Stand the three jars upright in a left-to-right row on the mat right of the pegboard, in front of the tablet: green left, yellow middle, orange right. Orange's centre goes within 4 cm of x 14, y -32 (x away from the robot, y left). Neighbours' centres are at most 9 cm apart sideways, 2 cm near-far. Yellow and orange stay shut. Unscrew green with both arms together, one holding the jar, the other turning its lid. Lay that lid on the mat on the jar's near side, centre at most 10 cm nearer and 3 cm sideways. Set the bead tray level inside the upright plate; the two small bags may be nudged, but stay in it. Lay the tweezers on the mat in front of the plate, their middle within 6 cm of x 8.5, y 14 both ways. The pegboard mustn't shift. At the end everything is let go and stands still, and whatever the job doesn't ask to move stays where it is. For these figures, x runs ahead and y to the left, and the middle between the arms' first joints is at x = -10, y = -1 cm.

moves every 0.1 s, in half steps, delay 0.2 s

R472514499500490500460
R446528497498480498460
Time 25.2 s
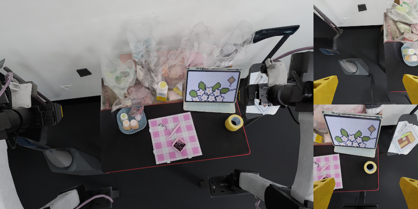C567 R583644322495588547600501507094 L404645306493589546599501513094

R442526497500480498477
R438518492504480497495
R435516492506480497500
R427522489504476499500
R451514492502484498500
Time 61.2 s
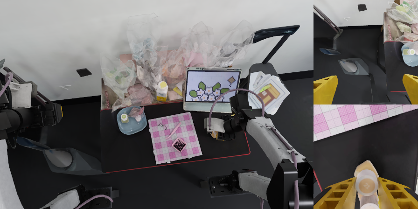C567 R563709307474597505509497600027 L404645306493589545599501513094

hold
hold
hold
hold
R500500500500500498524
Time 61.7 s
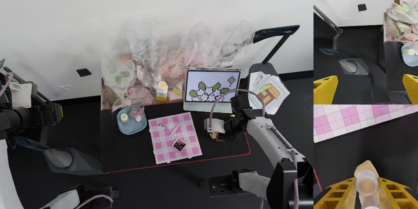C567 R563709306473596505508498600027 L404645306493589545599501513094

R500500500500500498524
R500500500500500498515
hold
hold
hold
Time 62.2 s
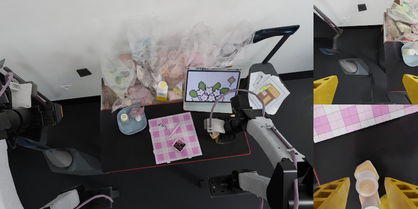C567 R563709306473596505508498600050 L404645306493589545599501513094

R500498500
R502496500502500498500
R502492502504502499500
R502488502506502499500
R501480504510502499500
R501474506512502499500
R499464506514502502500
R500458504514502502500
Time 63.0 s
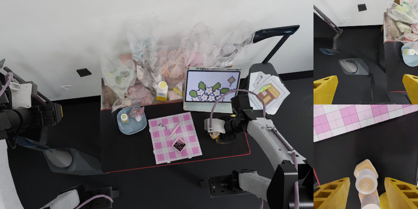C567 R563708307473596507508495600050 L404645306493589545599501513094

R481446506512504503500
R463438509507506505500
R435446520505508505500
R420456528507512507500
R412470523503516506500
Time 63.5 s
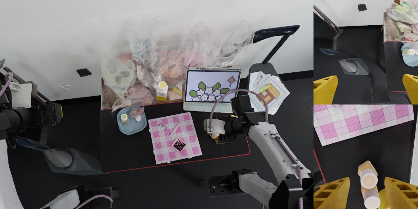C567 R560703306472596510508492599050 L404645306493589545599501513094

R441476523503518504500
R441478523501518504500
R430478526503516504500
R412478527503516506500
R433478524501516506500
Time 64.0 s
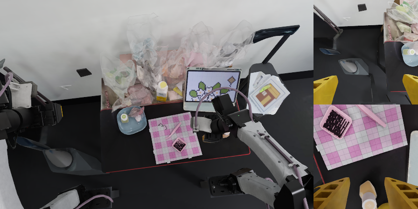C567 R546701307471595511510492599050 L404645306493589545599501513094

R433478524501518506500
R422478527503516506500
R408478527503514508500
R429478523501514506500
R429478521501516506500
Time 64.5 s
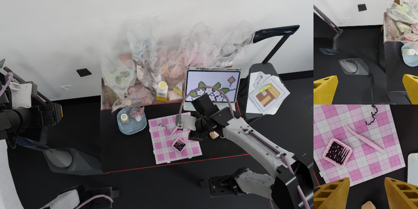C567 R531701308470595511514493599050 L404645306493589545599501513094

R418476524503514506500
R404478524503514508500
R425478523503514508500
R427478521503514508500
R416478524503514508500
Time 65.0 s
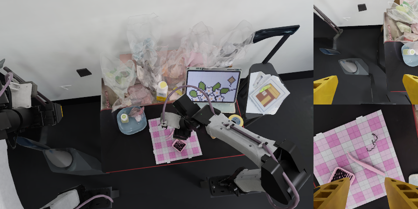C567 R516701310468594511519495598050 L404645306493589545599501513094

R400478524503512508500
R423480521503512506500
R423478521503512506500
R415476522503512508500
R401478522503512508500
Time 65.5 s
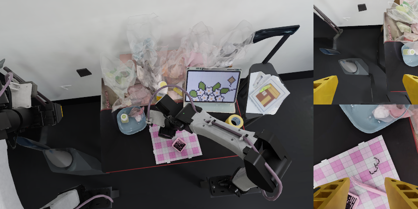C567 R502701311467594511523496597050 L404645306493589545599501513094

R423482517501510508500
R425482517501512506500
R417480518501512508500
R401480516501510508500
R424484511499510506500
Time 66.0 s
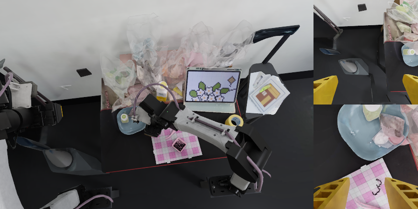C567 R487700314465593512527497596050 L404645306493589545599501513094

R426486515499510506500
R423486521501512506500
R414486524501510506500
R427488517501510506500
R443492523501508506500
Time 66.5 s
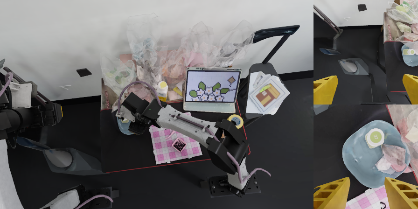C567 R472700316463592513531499595050 L404645306493589545599501513094

R456492529501506504500
R464494530
R470494529
R475494525
R477492523
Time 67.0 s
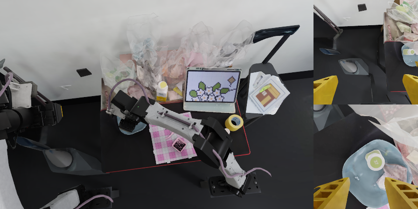C567 R463701319463592513533500594050 L404645306493589545599501513094

R479492524
R481492524
R481494526
R485494522
R490492519
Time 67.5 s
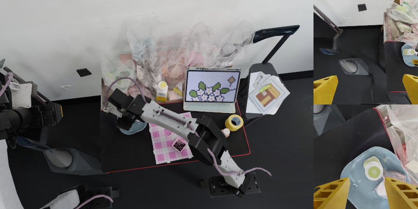C567 R459702321463592513533500594050 L404645306493589545599501513094

R494490517
R494488517
R494490517
R494490517
R496492516
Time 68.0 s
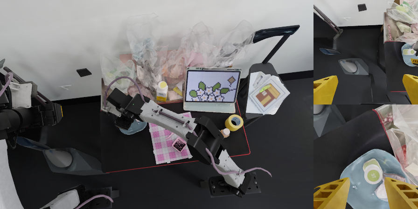C567 R458702322462592513533500594050 L404645306493589545599501513094

R501496510
R501498506
hold
hold
hold
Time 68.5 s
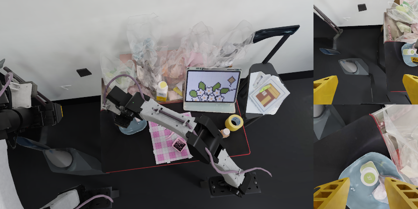C567 R458701324461591514534500594050 L404645306493589545599501513094

R504510502
R505518507498500498500
R505528507
R505532505497500496500
R502526500
R500522498
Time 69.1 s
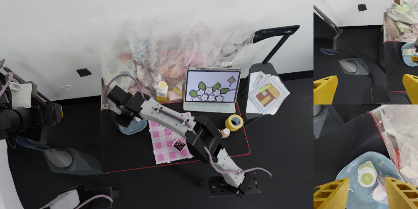C567 R458703325463592513534500594050 L404645306493589545599501513094

R500518498498498498500
R500516496
R500520496
R500518496499498496500
R500514498
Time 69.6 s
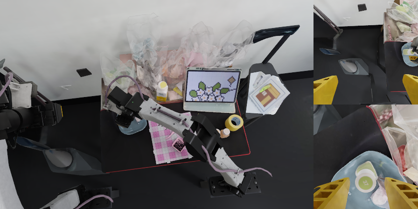C567 R459707325464593512535501594050 L404645306493589545599501513094

R500508498
R498504498
R498500498
hold
hold
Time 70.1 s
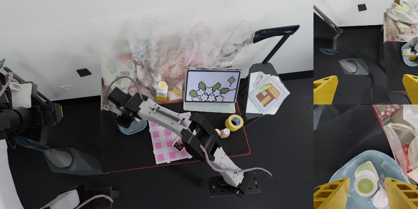C567 R459709325465593512535501594050 L404645306493589545599501513094

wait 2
R500502498500500500467
R500502498500500500467
R500500498500500500484
R500500498500500500490
R500502498500500500490
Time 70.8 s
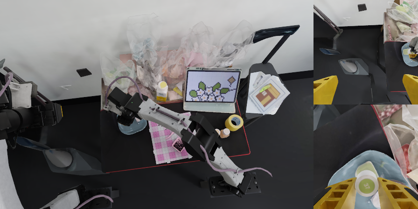C567 R459708325465593512534501594028 L404645306493589545599501513094

R500502498500500500490
R500498498
R500496498
R498490498502500502490
R498486498
R498478498503500504490
R498472498503500506490
R498460498505500507490
R502450496505500507490
R502434496507500509490
R502416496507500511490
R502418496507500511490
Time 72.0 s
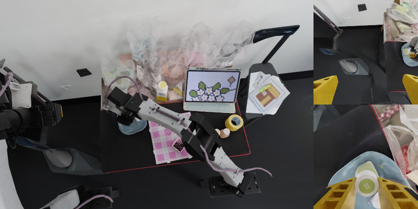C567 R458708325465593512534501594028 L404645306493589545599501513094

R498424498508500513490
R496434500509500511490
R498442498507500511490
R498446498507500509490
R500448498505500509490
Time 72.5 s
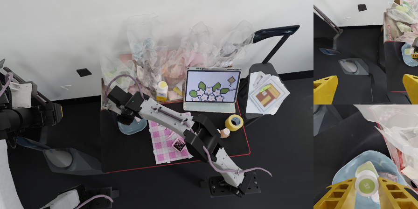C567 R459705325464592513534500594028 L404645306493589545599501513094

R498452498505500509490
R500470498503500504490
R500490498
R502506498
R502508498
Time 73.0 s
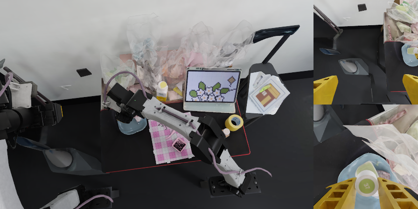C567 R458697325460590516534499594028 L404645306493589545599501513094

R502508498
R502506500
R502506500
R500506500
R500506500
R500504500
R500504500
R500504500
R515496496494512501490 L520510500507510495474
R529488494489524505490 L540522501513518492474
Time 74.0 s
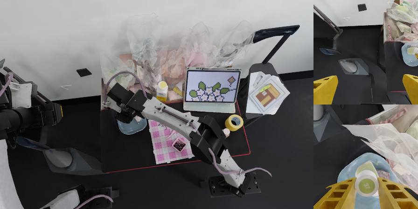C567 R459697325460590516534499594028 L404645306493589545599501513094

R544476489485536508490 L567534496520530486486
R545450492484546514490 L583536494522538483500
R549438496484552518490 L592536493525544481500
R552440500482556518490 L595538496525546479500
R558454501480558516490 L597542494523546479500
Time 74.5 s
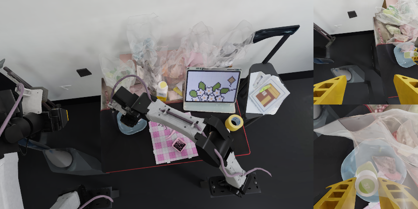C567 R467696321462592514550507586028 L413651307506582557600494498068

R559464499478558515490 L598542492523546479500
R559472495478558515490 L596540492523546479500
R557472495478558515490 L594540489523546479500
R559474495478558515490 L594540489523546479500
R559476495480558516490 L596542486523546479500
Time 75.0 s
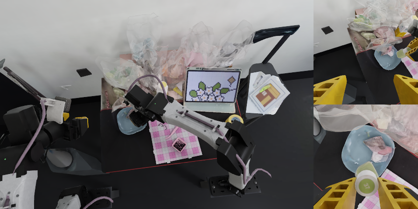C567 R479691318463591516574519564028 L430659307531568566594485470068

R561480495480558516490 L595542486523546479500
R559482493478556515490 L593544483521546478500
R559484493478556515490 L591544481519544478500
R559486493478556515490 L591546479517544476500
R560488491478556517490 L592546477517544476500
